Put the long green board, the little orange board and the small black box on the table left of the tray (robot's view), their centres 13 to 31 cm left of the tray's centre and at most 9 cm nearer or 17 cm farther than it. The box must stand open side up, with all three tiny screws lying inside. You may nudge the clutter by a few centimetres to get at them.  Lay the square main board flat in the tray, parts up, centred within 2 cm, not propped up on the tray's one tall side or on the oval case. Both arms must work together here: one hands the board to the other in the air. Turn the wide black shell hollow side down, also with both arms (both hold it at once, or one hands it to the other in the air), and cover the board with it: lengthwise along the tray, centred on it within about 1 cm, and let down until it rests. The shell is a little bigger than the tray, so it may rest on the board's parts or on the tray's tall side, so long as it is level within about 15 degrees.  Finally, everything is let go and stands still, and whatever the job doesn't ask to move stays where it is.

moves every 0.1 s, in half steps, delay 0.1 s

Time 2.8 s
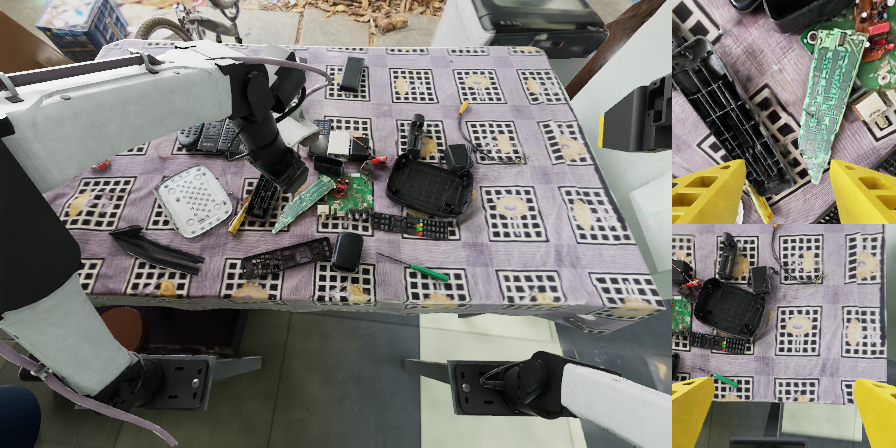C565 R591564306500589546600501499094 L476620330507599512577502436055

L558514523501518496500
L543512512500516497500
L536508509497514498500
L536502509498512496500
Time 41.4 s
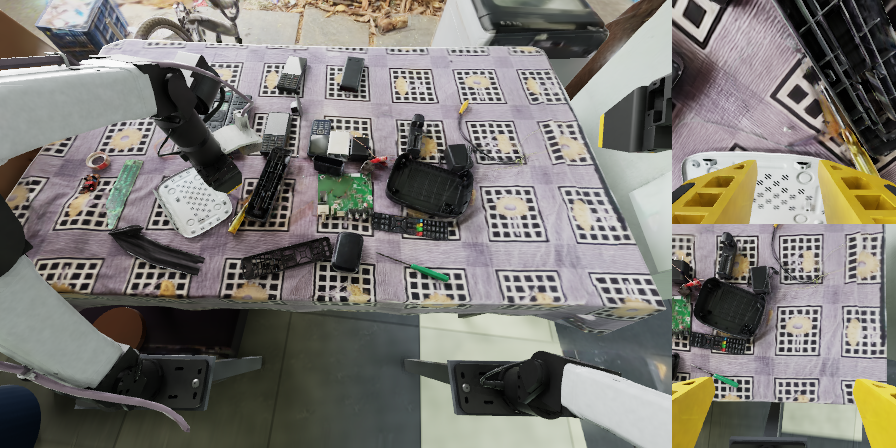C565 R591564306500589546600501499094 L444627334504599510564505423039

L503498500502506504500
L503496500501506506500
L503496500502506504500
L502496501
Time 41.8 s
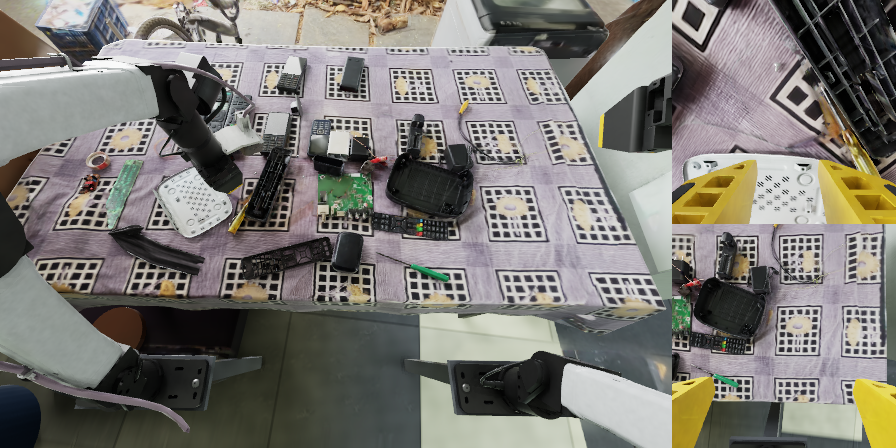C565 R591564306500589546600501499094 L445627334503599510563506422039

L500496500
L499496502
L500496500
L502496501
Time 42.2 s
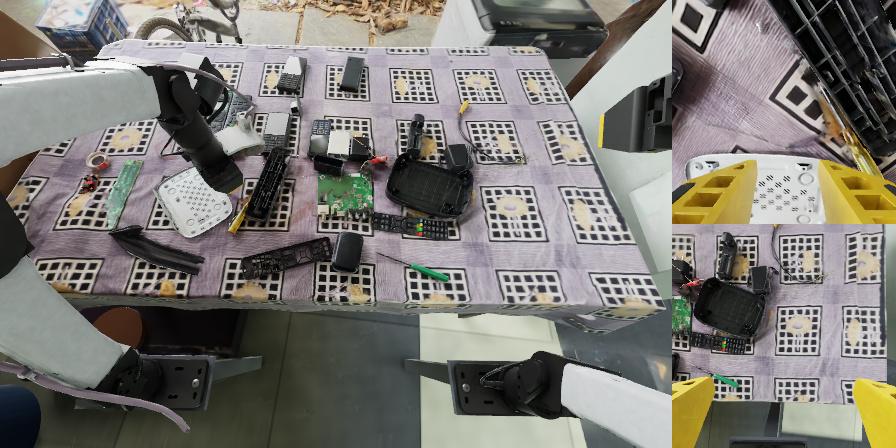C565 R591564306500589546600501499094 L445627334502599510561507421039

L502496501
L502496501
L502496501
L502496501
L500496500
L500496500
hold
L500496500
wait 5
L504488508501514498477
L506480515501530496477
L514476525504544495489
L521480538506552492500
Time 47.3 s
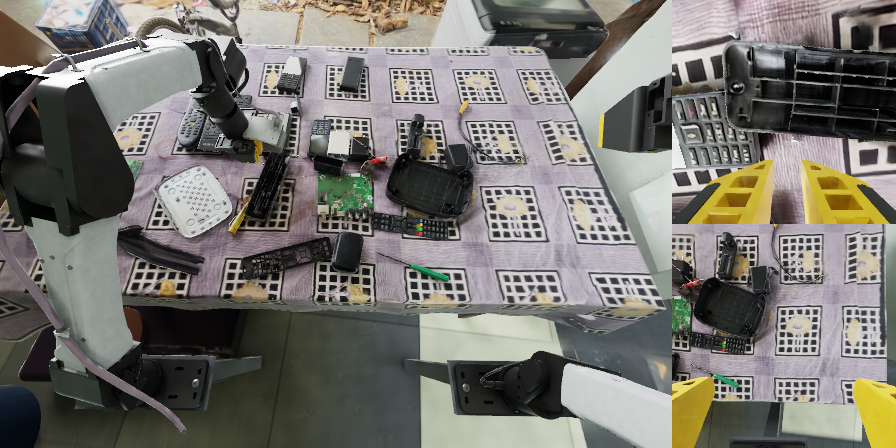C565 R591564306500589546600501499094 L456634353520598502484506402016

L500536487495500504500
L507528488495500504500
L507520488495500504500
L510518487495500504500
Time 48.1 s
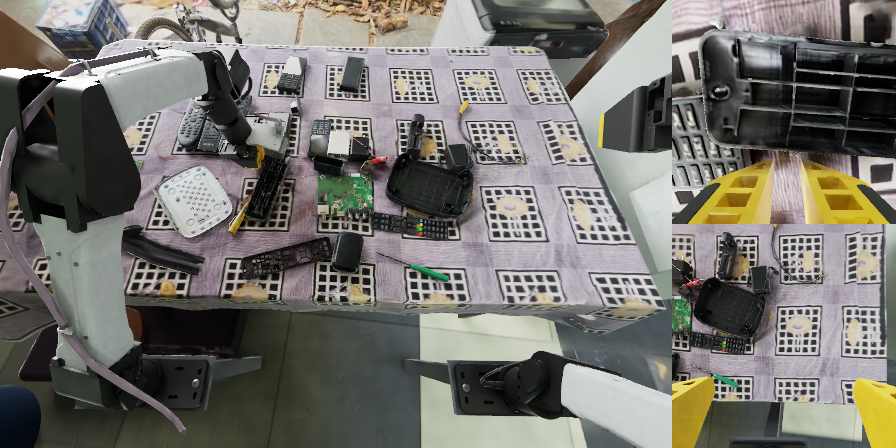C565 R591564306500589546600501499094 L456638353520598501484504401016

L510512493
L510510493
L510510493
L510510493
L510510493
L510510493
L508510493
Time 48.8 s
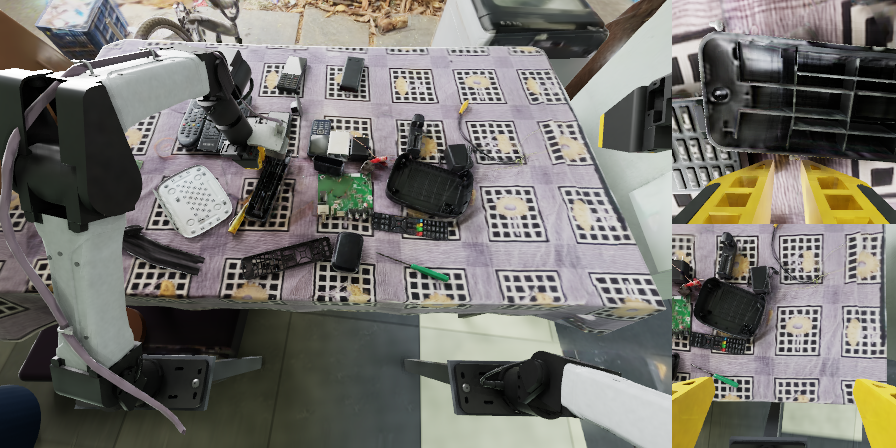C565 R591564306500589546600501499094 L457638353520598501484504401016

L503510492
L498510493
L498510493
L498510493
L498510493
L498510493496500502485
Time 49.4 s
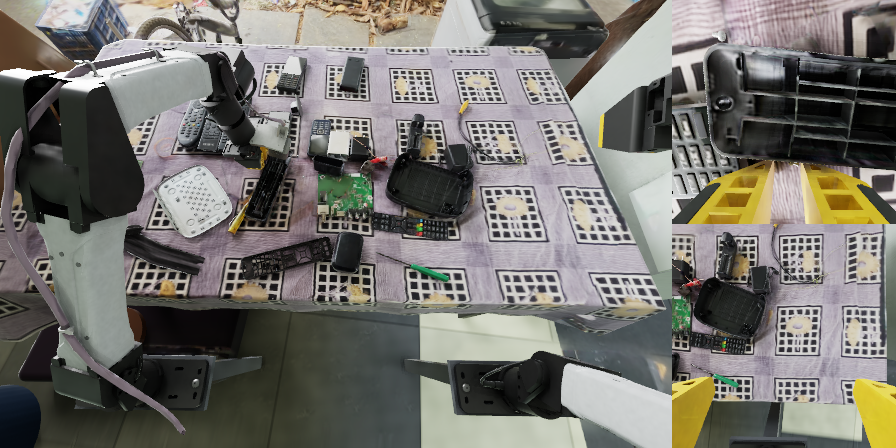C565 R591564306500589546600501499094 L458638353519598501484504401016

L498510493496500502485
L498508496
L498510496
L498508496
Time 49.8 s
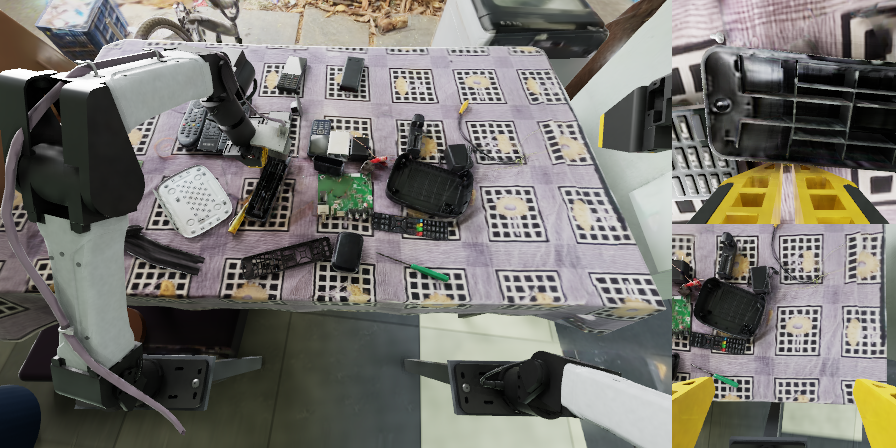C565 R591564306500589546600501499094 L458638352519598501484504401005

L494492501500500500497
L492474504
L494474505
L494476511
L495476514506498499497
L496476512506498499497
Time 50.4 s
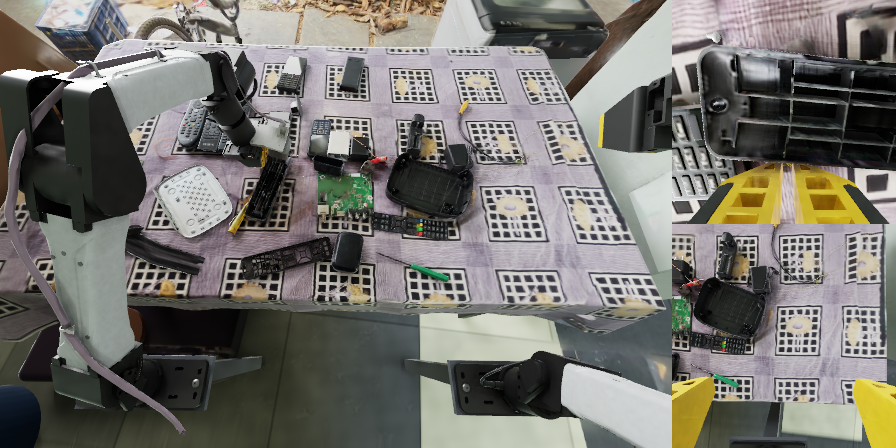C565 R591564306500589546600501499094 L458638352519598499484502401005

L494476511506498499497
L494476511
L496476512506498499497
L494478511
L495484506
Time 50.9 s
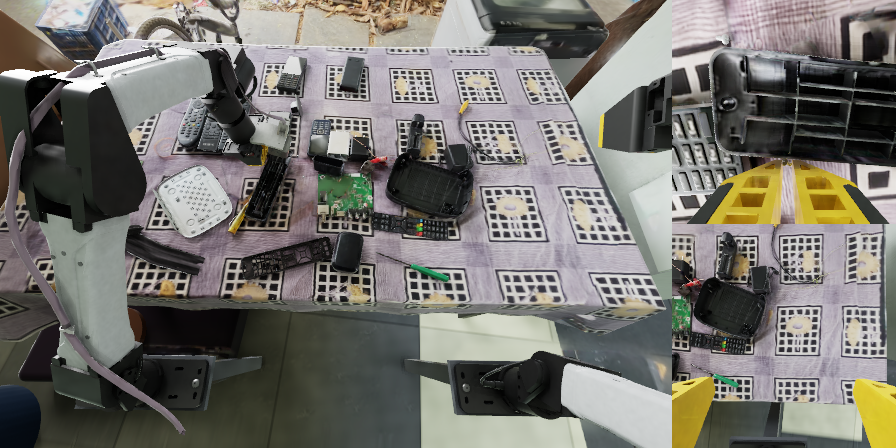C565 R591564306500589546600501499094 L458637353519598500484503401005

L496486505
L498488503
L500488503
L500488503
L500488503
L500490503
L500490503
L500490503
L500490500
L500494500
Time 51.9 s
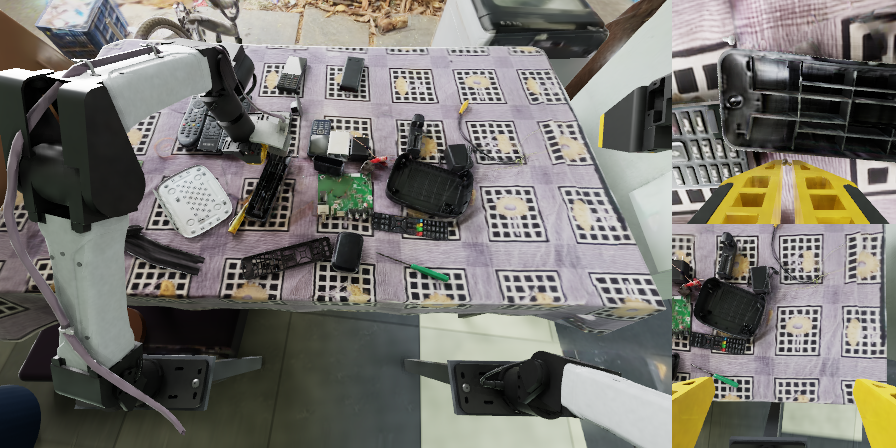C565 R591564306500589546600501499094 L458636353519598501484504401005

hold
L498504499
L498504499
L498504499
L498504499
L500504500
L491488498
L483470500
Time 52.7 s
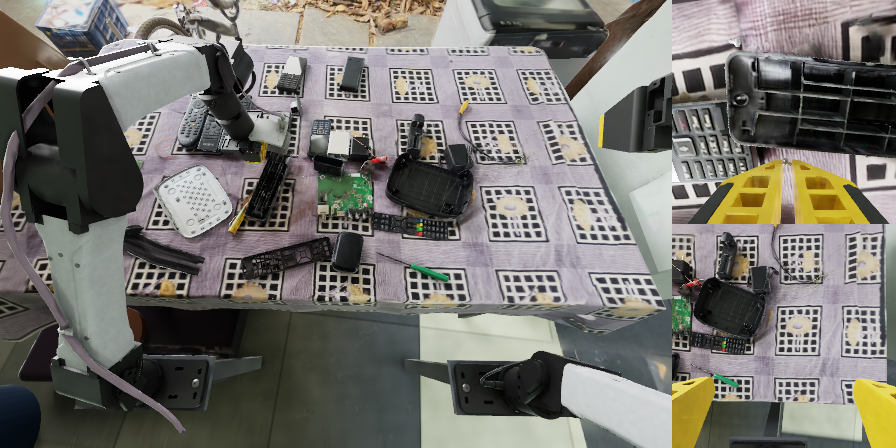C565 R591564306500589546600501499094 L458635353519598501484504401005

L491444506505498496497
L502426511514496495497
L530424507513488492497
L552434501511480488497
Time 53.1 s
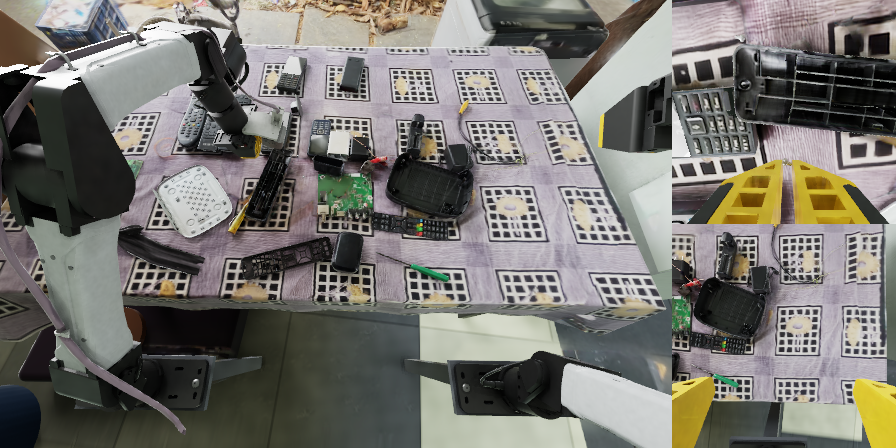C565 R591564306500589546600501499094 L457628353519598503486506401005

L571458496504476488497
L588480486497476488497
L596494489495474486497
L595494494496472485497
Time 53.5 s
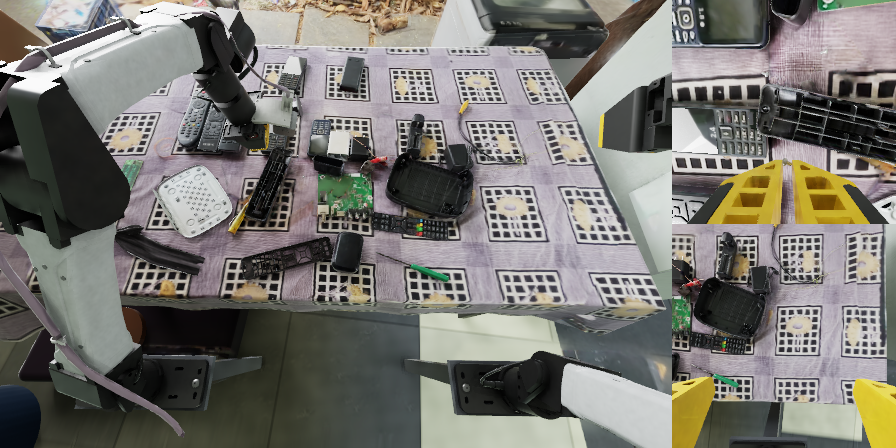C565 R591564306500589546600501499094 L465621351521597507497508400005

L594498498496470485497
L594502495495470486497
L595510494494470485497
L593520493492470487497
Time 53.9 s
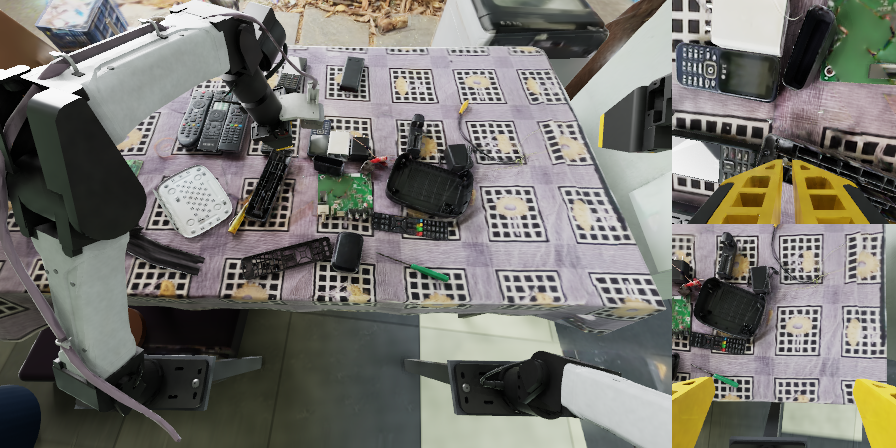C565 R591564306500589546600501499094 L479618351525596512511509401005

L565526494490478490497
L558540496489478492497
L554552498489478492497
L555560497488478493497
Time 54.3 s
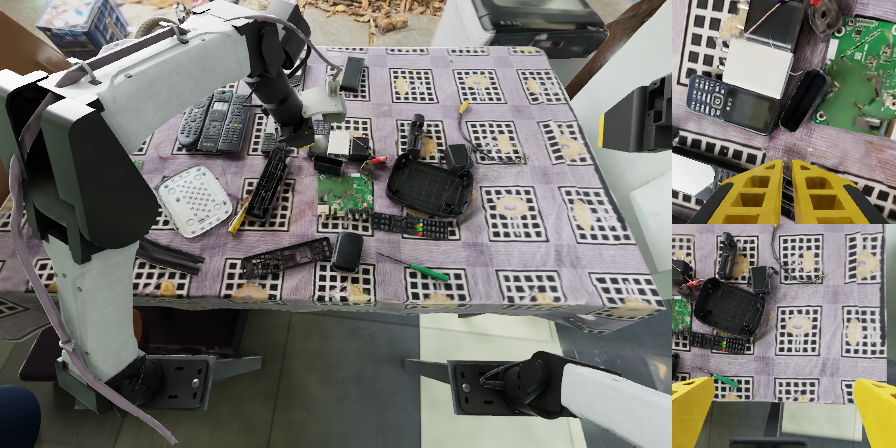C565 R591564306500589546600501499094 L489616350529594516523509403005

L544556491488486496497
L532562491486488499497
L521564496487490500497
L520568497486492502497
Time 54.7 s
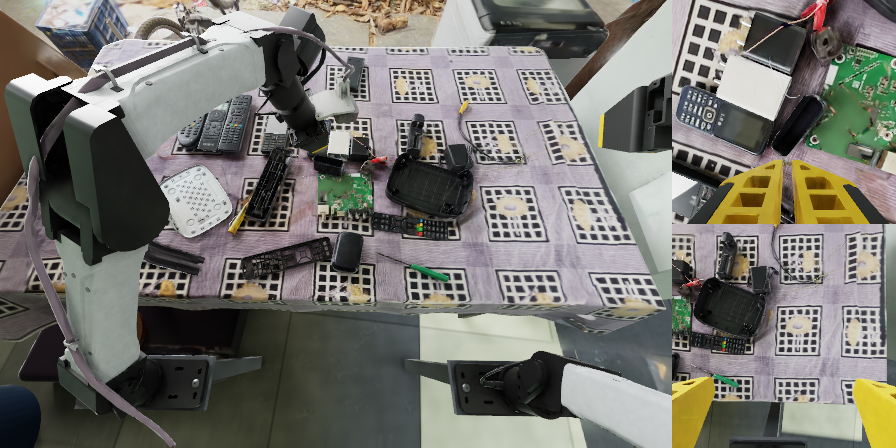C565 R591564306500589546600501499094 L494618350530594516532506405005

L521566496488496503497
L521562496488496503497
L519558494490498503497
L519556494490496503497
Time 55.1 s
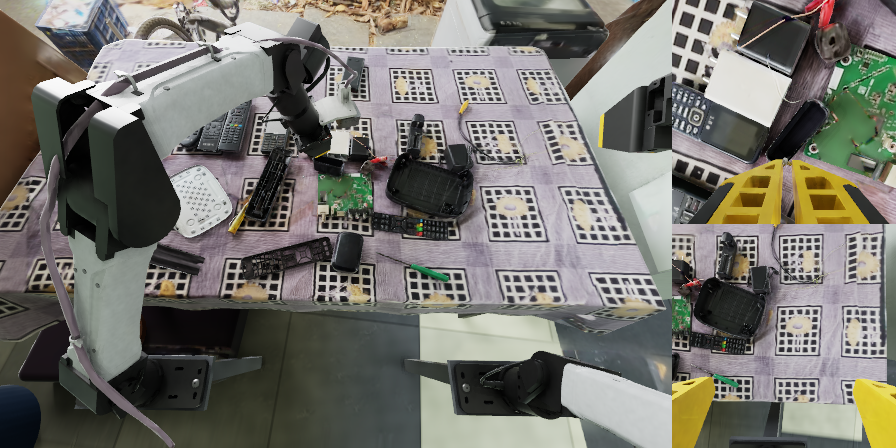C565 R591564306500589546600501499094 L495622350530594514535503407005

L518554493490498503497
L515552494490500503497
L512548497493500502497
L512542497493502502497
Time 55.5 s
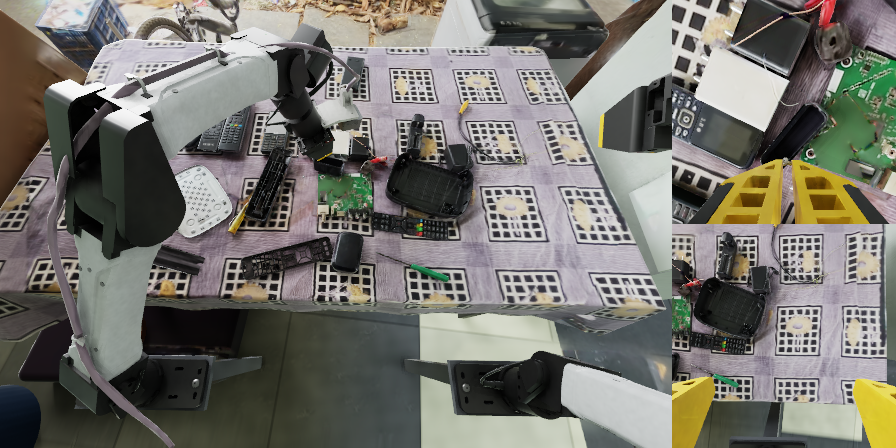C565 R591564306500589546600501499094 L496624350529595513537501407005

L512542497493502502497
L512542497493502502497
L509538492493502502497
L506522495
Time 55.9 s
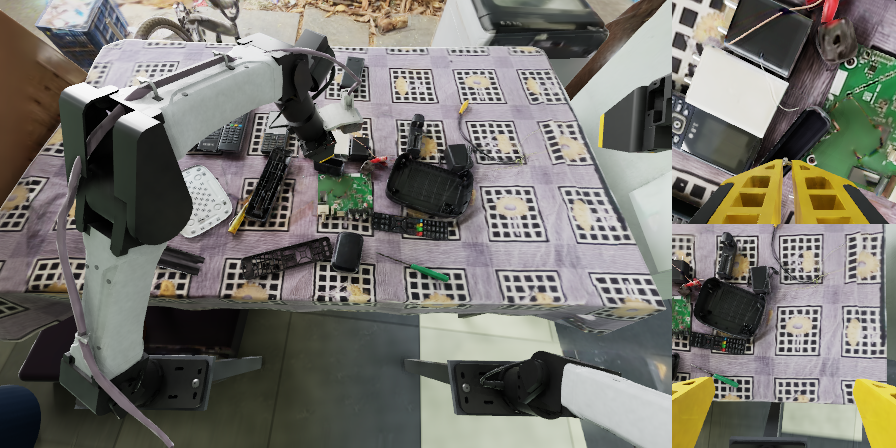C565 R591564306500589546600501499094 L496627350529595512537501407005

L504506498
hold
hold
hold
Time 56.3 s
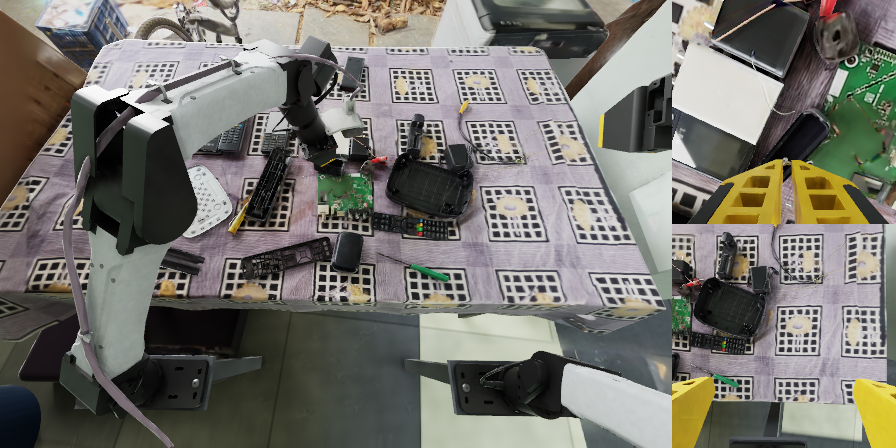C565 R591564306500589546600501499094 L497629350528595511537500407004

hold
L500502497500500500514
L498502499500500500512
L498504496499500502508
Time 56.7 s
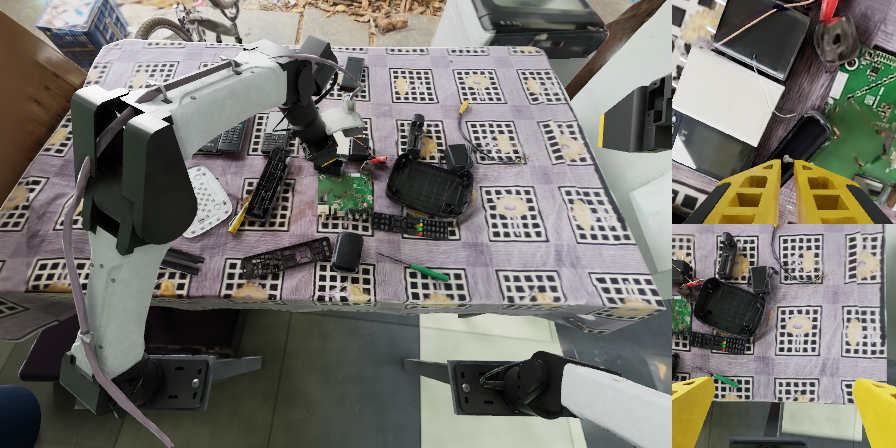C565 R591564306500589546600501499094 L497629350529595511536500407011

L496504495
L498504496
L498502496
hold
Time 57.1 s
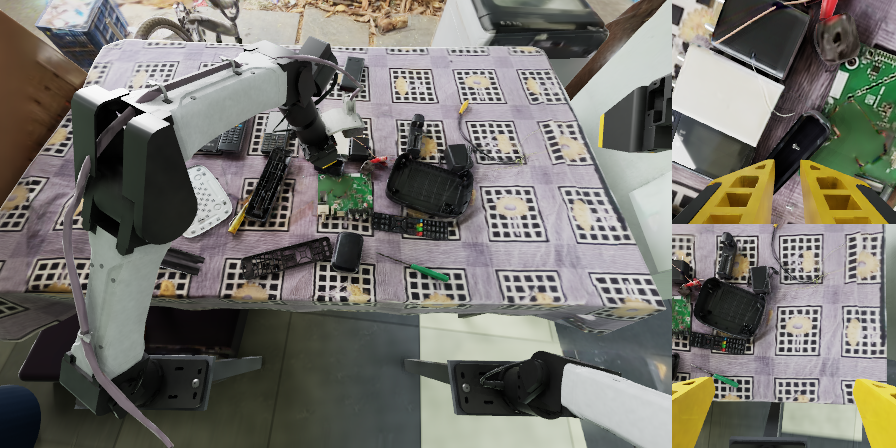C565 R591564306500589546600501499094 L497630350529595511536500407016

hold
L485482506505498504500
L475464514510496507500
L454460525515494516500
L438454539520492523500
L451452538520494517500
L451450545524494515500
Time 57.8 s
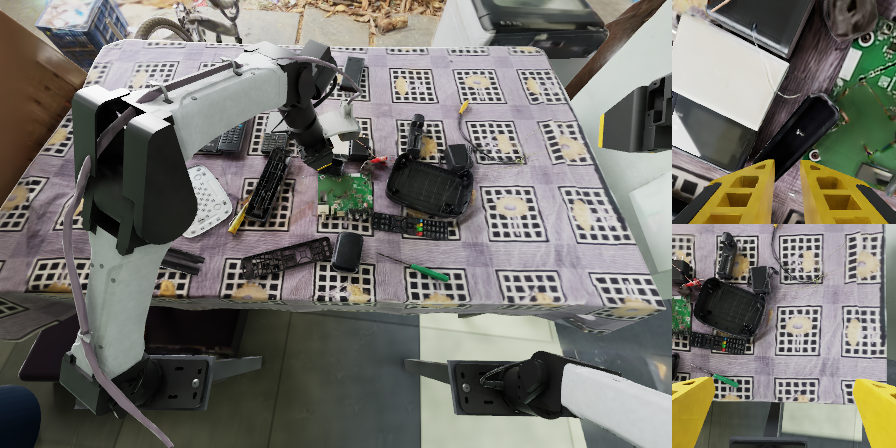C565 R591564306500589546600501499094 L493631349521597511538503407016

L450450550525496514500
L447452550525496514500
L458452543520496510500
L463456540521498508500
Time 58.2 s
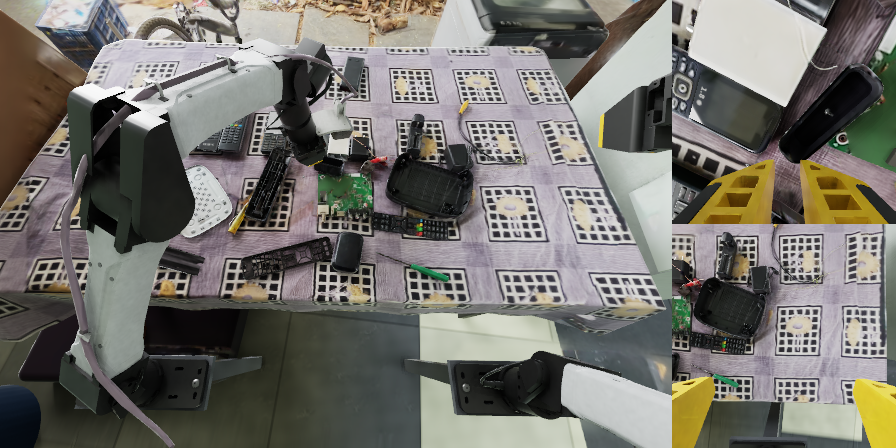C565 R591564306500589546600501499094 L488631352513598516539509408016

L468458536521498508500
L469462534518498509500
L466464529517498510500
L464466531518498509500
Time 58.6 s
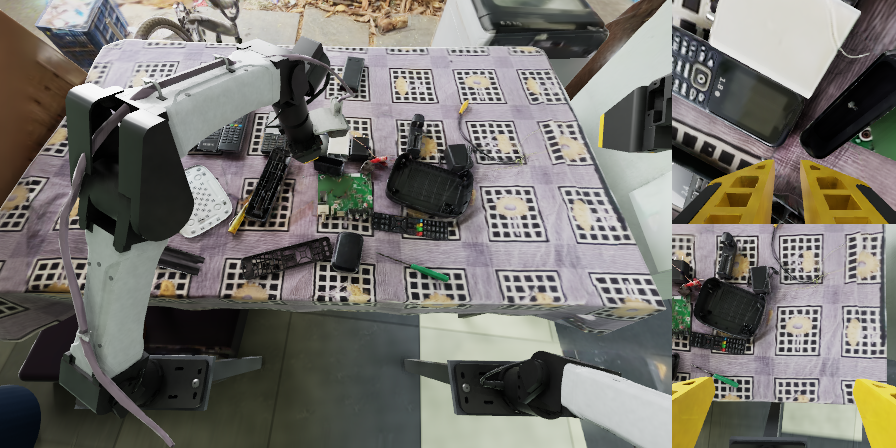C565 R591564306500589546600501499094 L486631355509598519539514409016

L464468531517496508500
L465466526516496509500
L472460527515498506500
L478460523515498504500
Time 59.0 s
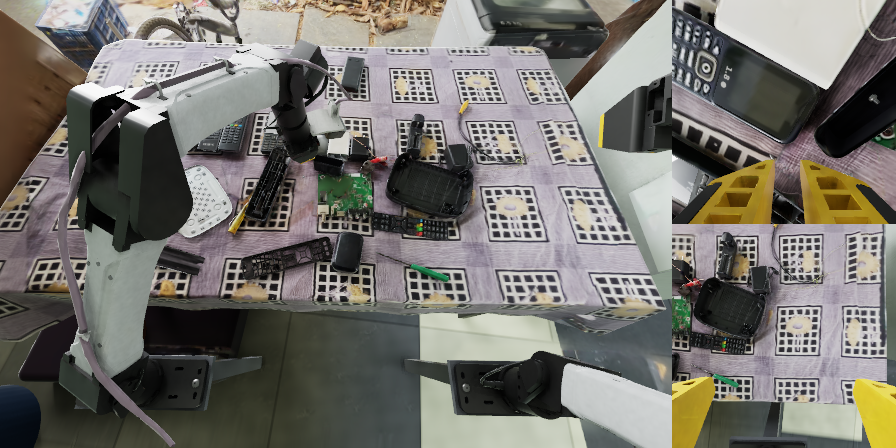C565 R591564306500589546600501499094 L483633356506597522539518410016

L482460521513498502500
L480458520512498501500
L482456521512498501500
L483456520512500501500
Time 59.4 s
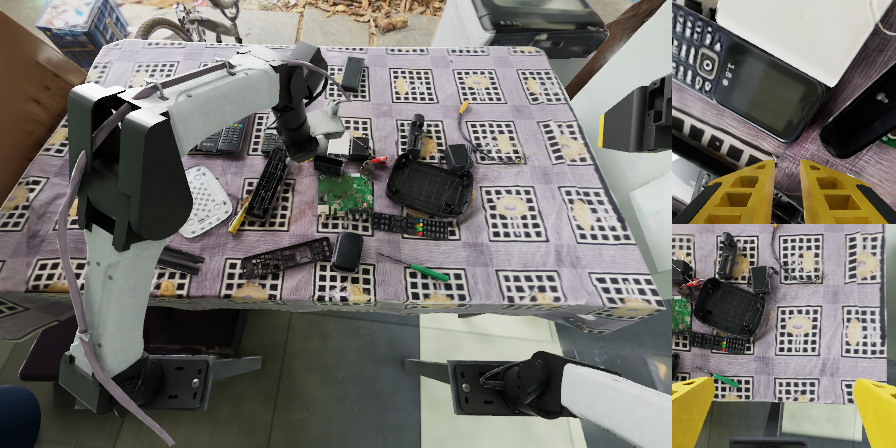C565 R591564306500589546600501499094 L483633356504597522539519410016

L486456519512500501500
L492462514510500500500
L498476509506500499500
L502492504
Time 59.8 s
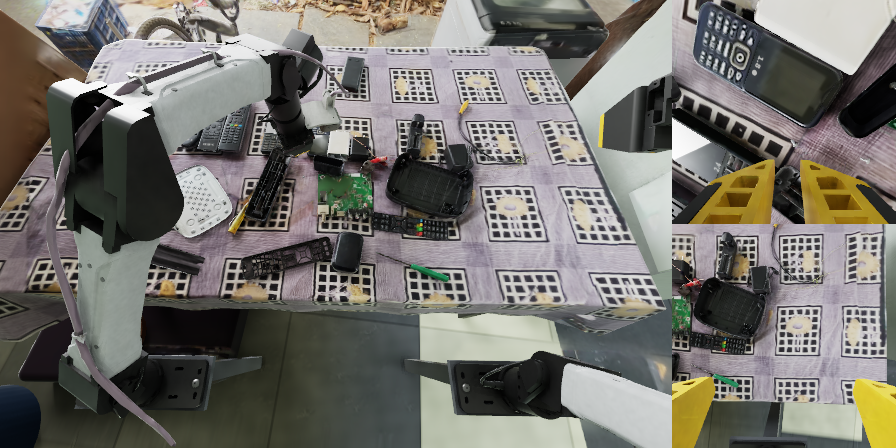C565 R591564306500589546600501499094 L480628358504596527539523411016

hold
hold
hold
L500506500
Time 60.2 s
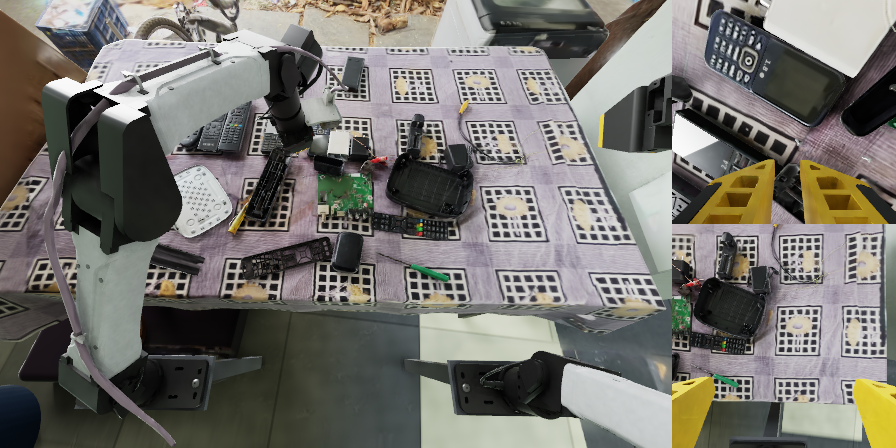C565 R591564306500589546600501499094 L481627359504596528539524411016

L500508497
L500508497
L500508497
L499520494494506511500
L498532493490514523500
L501548496490518530500
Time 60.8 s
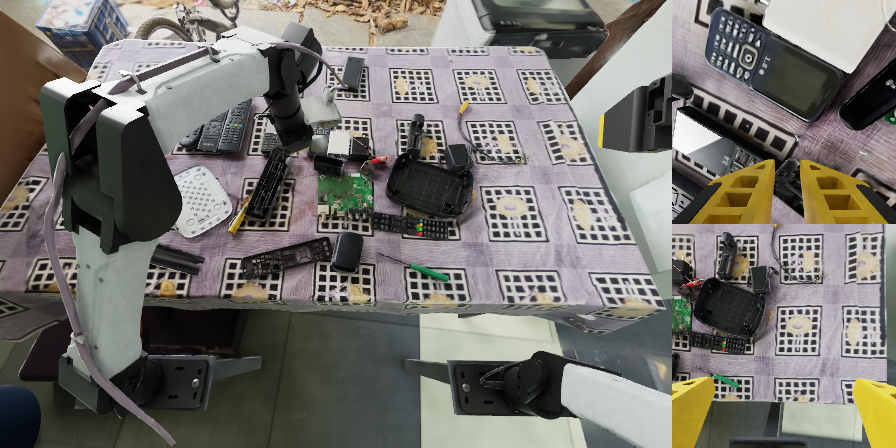C565 R591564306500589546600501499094 L480625359503596527538524411016

L499570494489518532500
L503566490489514524500
L507558490494510515500
L508548496497506508500
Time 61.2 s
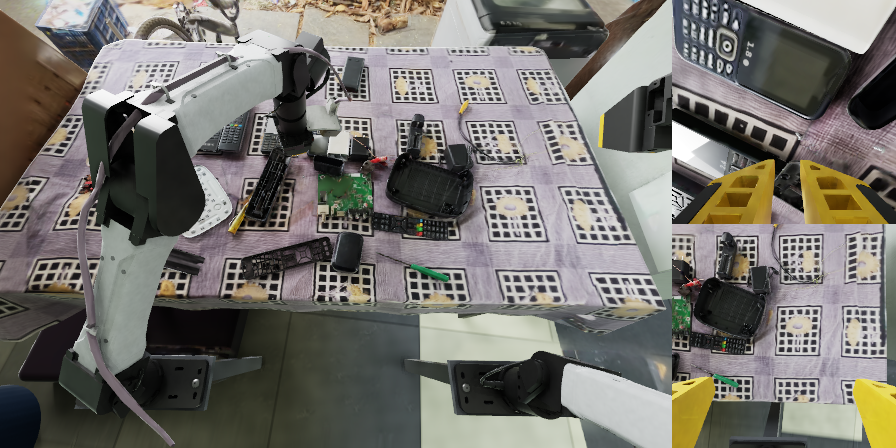C565 R591564306500589546600501499094 L478630359492597523529524407016

L508544496498504506500
L507550490495504506500
L506558489494504505500
L505560486492504507500
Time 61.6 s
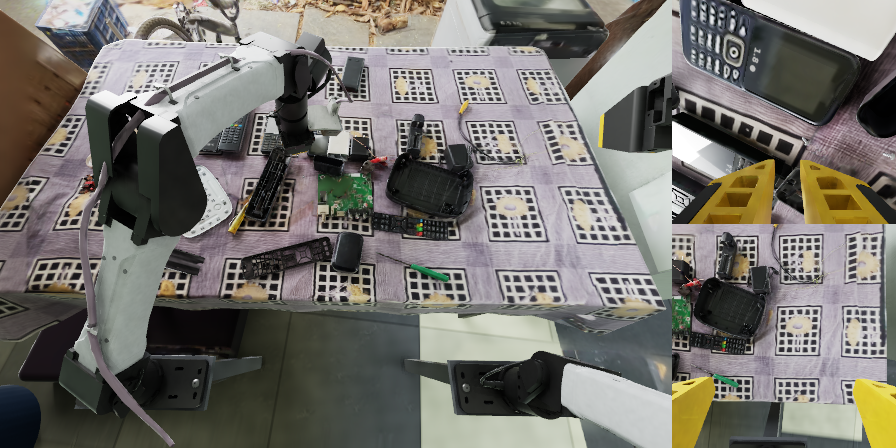C565 R591564306500589546600501499094 L479630360493596526528527408016

L500562483490502507500
L498560483490502507500
L498562483491502506500
L498562483491502506500
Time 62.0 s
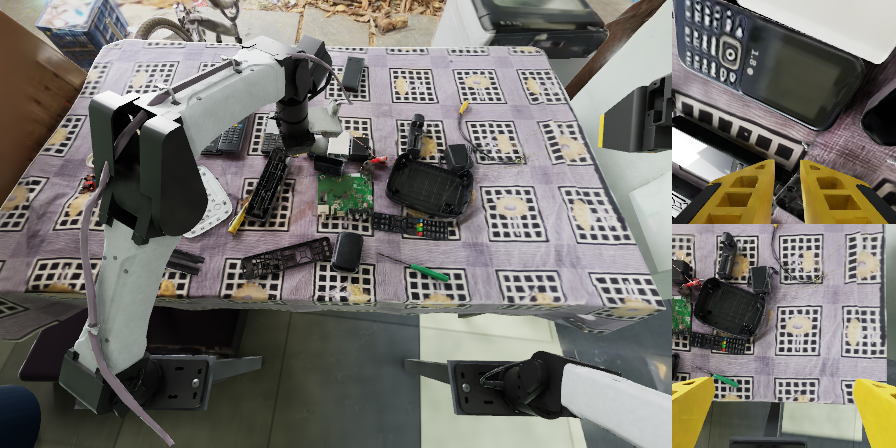C565 R591564306500589546600501499094 L479632361492596526528527408016

L499556482491502506500
L499548484491502506500
L499544484491502506500
L501544486491502506500
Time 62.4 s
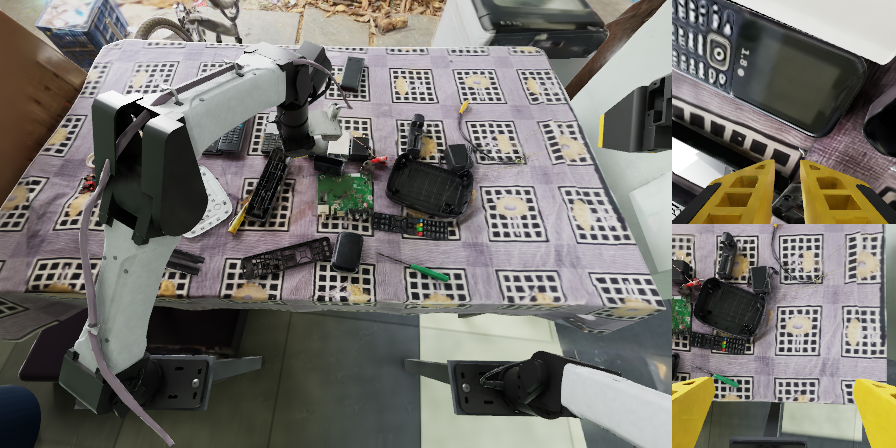C565 R591564306500589546600501499094 L479634360492596525528526408016

L501544486491502506500
L500540487494502505500
L501524488
L503510492
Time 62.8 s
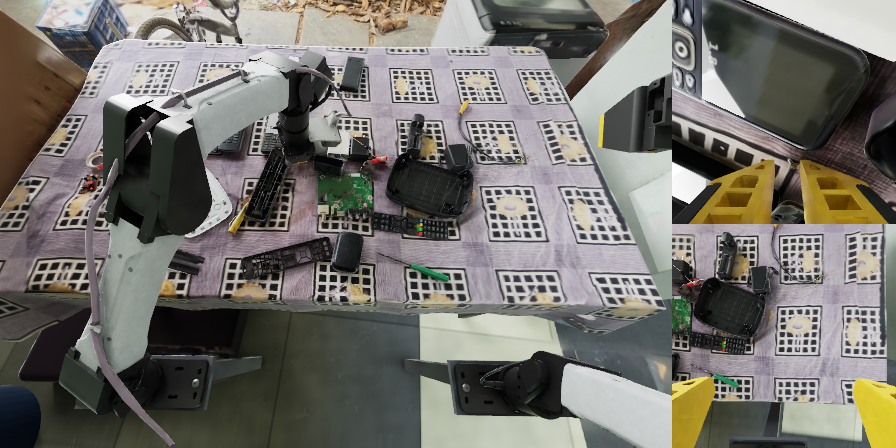C565 R591564306500589546600501499094 L478638359490597522527524407016

L504506495
L504506495
L502506497
L502506497
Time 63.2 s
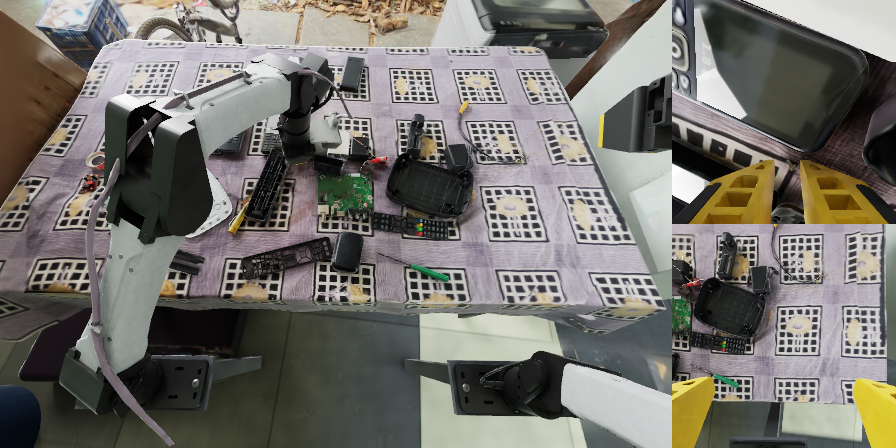C565 R591564306500589546600501499094 L478638359489597523526525407015

L502506497498500499485
L502506497498500499485
L502504497
L502504497
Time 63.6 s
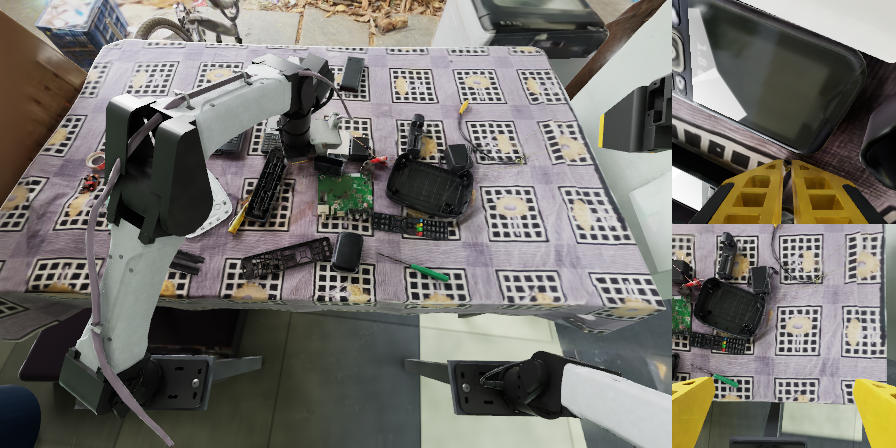C565 R591564306500589546600501499094 L478639359489597523526525407004

L501504498
L499490502
L494474505
L495476506
L499476512
L502478514505498496498
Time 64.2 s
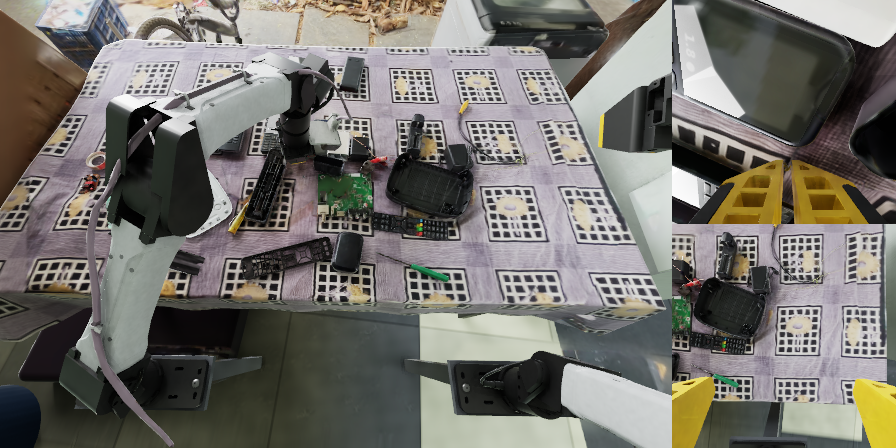C565 R591564306500589546600501499094 L478638358488597521526524406004

L500478513505498496498
L500478513505498496498
L500478513505498496498
L500480513505498496498
L500484507
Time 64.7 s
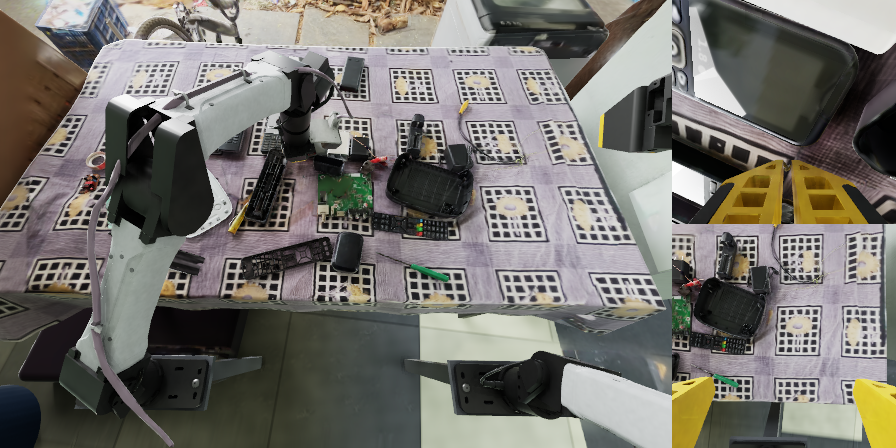C565 R591564306500589546600501499094 L478637359488597522526524406004

L500490503
L502490501
L502492501
L502492501
L502492501
L499492502
L502492501
L500492500
L500492500
L499494502
L499494502
L499494502
L500494500
L500494500
L499494502
L500494500
L500494500
L510476503502500497498
L520458503504500498498
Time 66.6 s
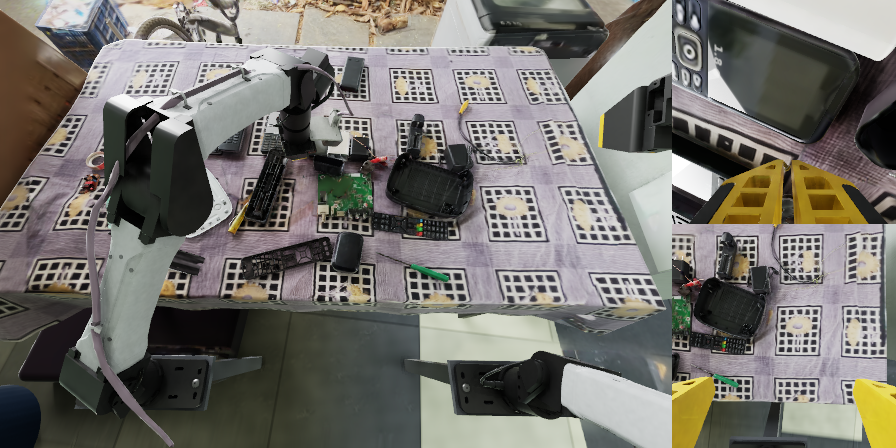C565 R591564306500589546600501499094 L478636359489597523526525407004

L527438500507500488498
L529432502511498478498
L546452482498498469498
L562472467489498462498
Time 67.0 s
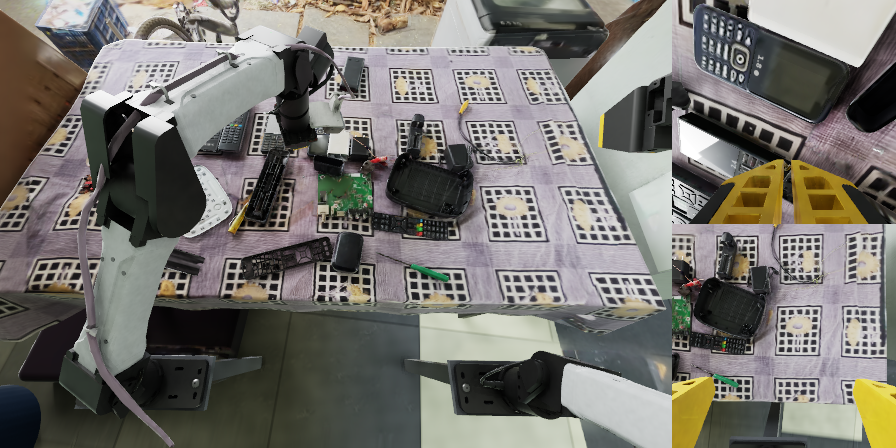C565 R591564306500589546600501499094 L480628360494596526528527408004

L553500470486498472498
L554518465483500472498
L555522464484500475498
L558520463484500475498
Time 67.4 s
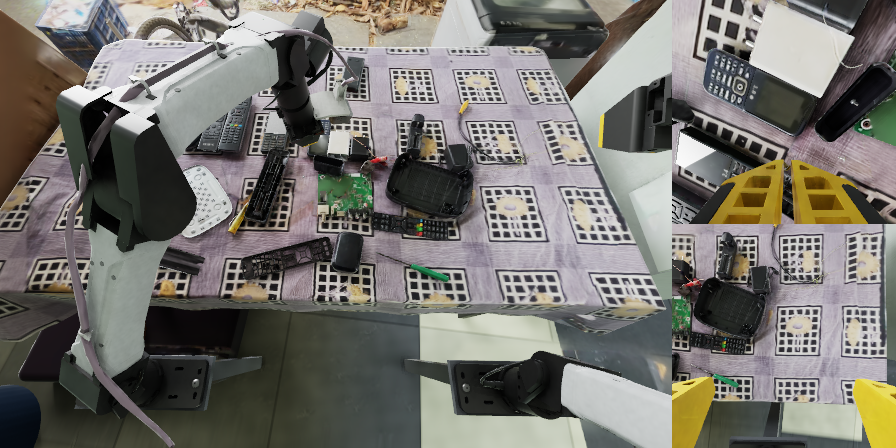C565 R591564306500589546600501499094 L487623357510597523534518408004

L550514470488500479498
L541516476489500482498
L530522477488500486498
L524526481488500489498
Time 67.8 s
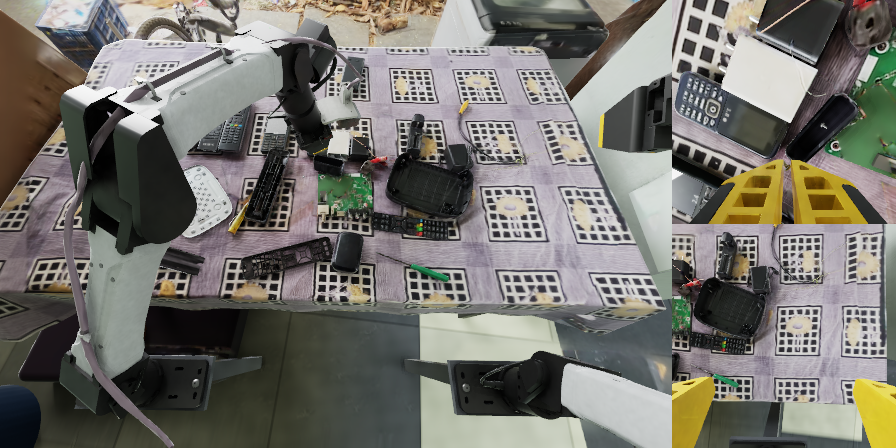C565 R591564306500589546600501499094 L493624354520596518537510407004

L522528484490500490498
L521528486490500490498
L519532484489500492498
L516534485489502492498
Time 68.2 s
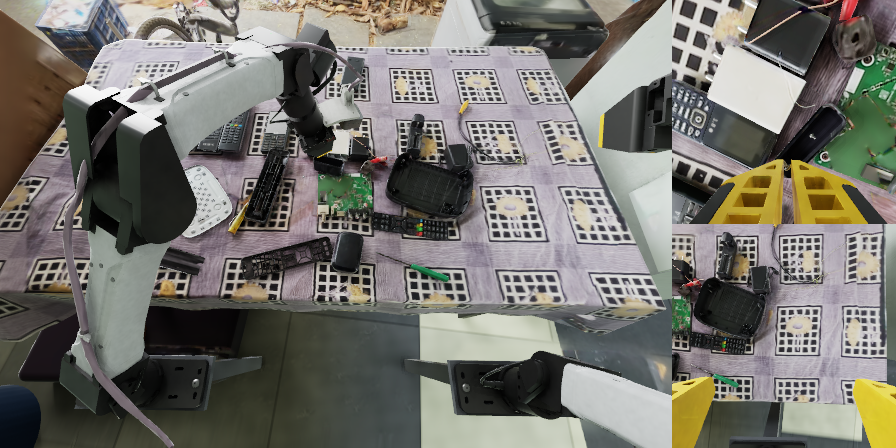C565 R591564306500589546600501499094 L495625353525596515538505408004

L512532487489502494498
L510530487491502498498
L507528490493500500498
L504530491494500501498
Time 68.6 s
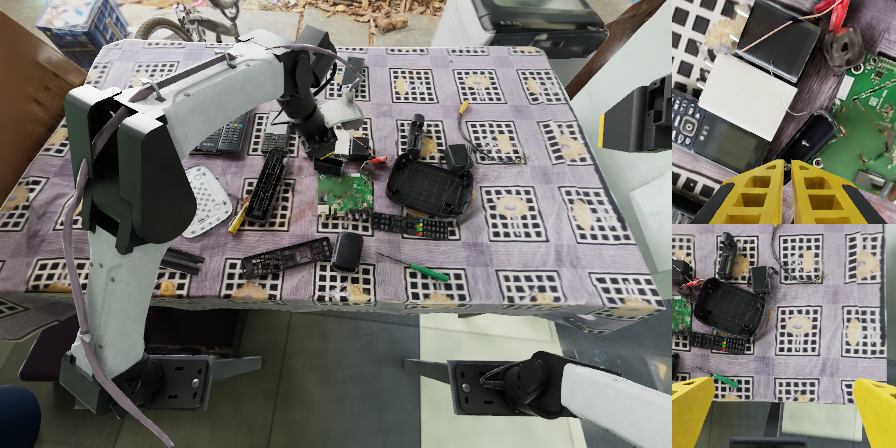C565 R591564306500589546600501499094 L497626352528595514538502407004

L504530491494500501498
L503528490494502501498
L503522492
L504518495
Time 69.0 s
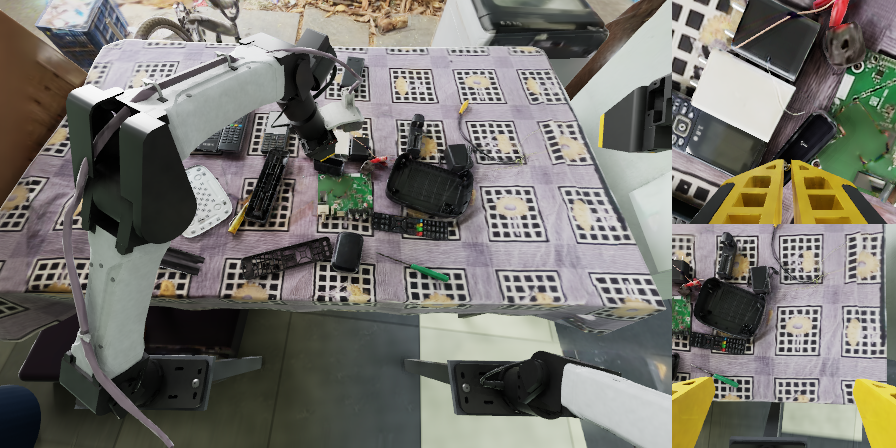C565 R591564306500589546600501499094 L497627351528595513538501408004

L502516497
L502516497
L502516497
L501516496
L501516496
L500514497
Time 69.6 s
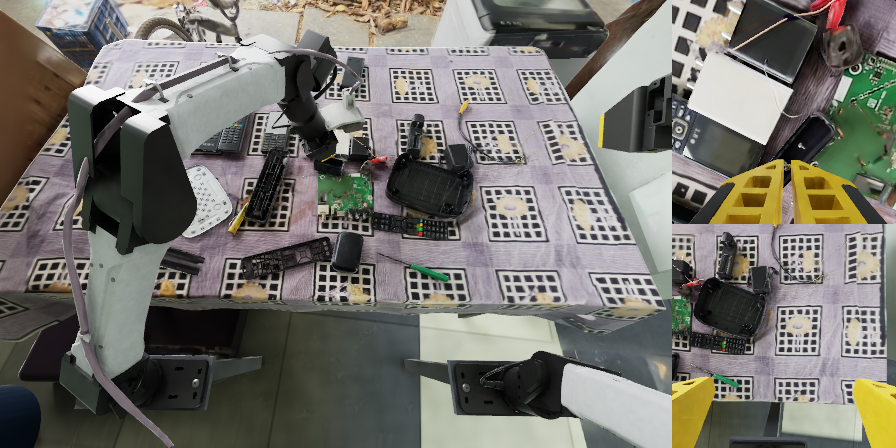C565 R591564306500589546600501499094 L497628351529595513538501407003

L498510499
L500504500
hold
hold
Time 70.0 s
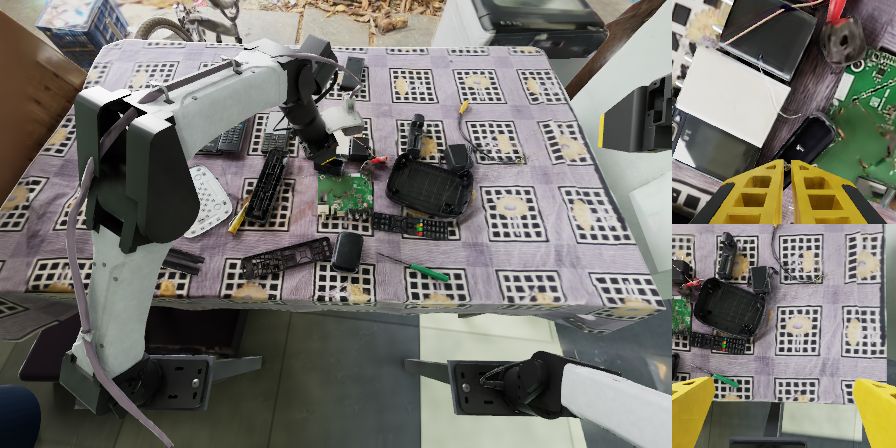C565 R591564306500589546600501499094 L497629351528595511538500407003

hold
L499500502500500500514
L500498500500500500513
L500498500500500500509
hold
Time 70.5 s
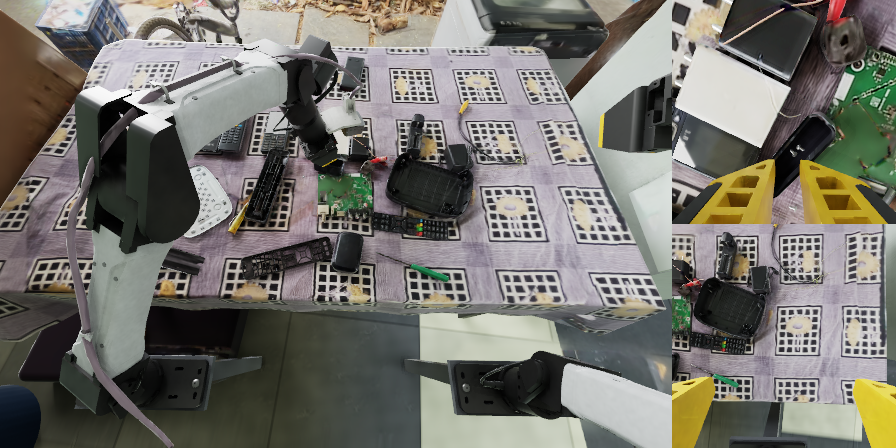C565 R591564306500589546600501499094 L497629351528595511538500407015

hold
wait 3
L488480499502492501500
L478462496500486503500
L463460490498474509500
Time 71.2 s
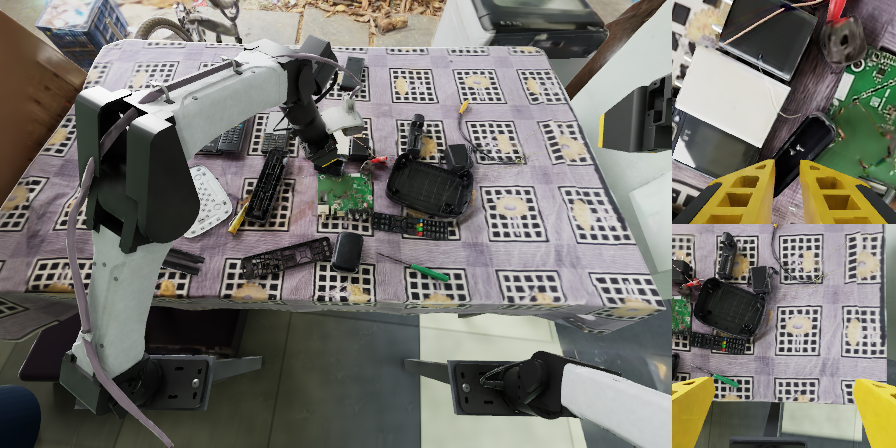C565 R591564306500589546600501499094 L497630350528595511538499408015

L450454487498466513500
L444452488502462514500
L445448493506464512500
L450450497507468510500
